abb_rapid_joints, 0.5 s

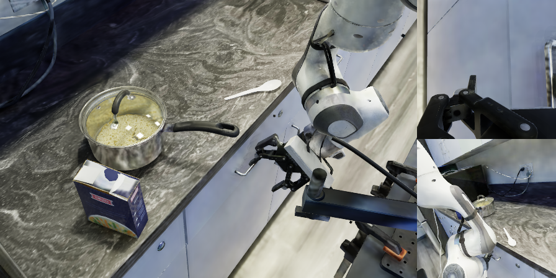R joints 10 40 -12 -137 136 136 -49, 474 33 -157, 53 40 -74, 82 -3 57, 85. Camera 226 634 699, 38 -55 -75, -83 -56 0
MoveAbsJ [9.7,40.5,-12.2,-136.6,135.9,135.8,-49.4], vmax, fine, tool0;
g_MoveTo 85.0;

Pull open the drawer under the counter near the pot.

MoveAbsJ [9.8,34.9,-10.9,-144.9,127.5,142.4,-39.7], vmax, fine, tool0;
g_MoveTo 85.3;
